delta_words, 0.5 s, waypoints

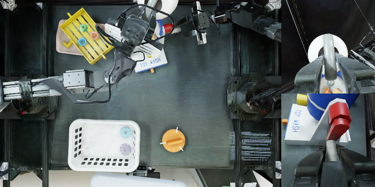R 146 763 259, -86 50 -11, -24 -22 95, 17. L 26 514 227, 43 20 88, 89 5 -45, 19. Camera 870, 1 100 1, 100 -1 0

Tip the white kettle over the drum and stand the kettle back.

R right 0 tipaway 0 close 17 L right 18 up 16 away 37 tipnear 22 tipleft 9 close 19
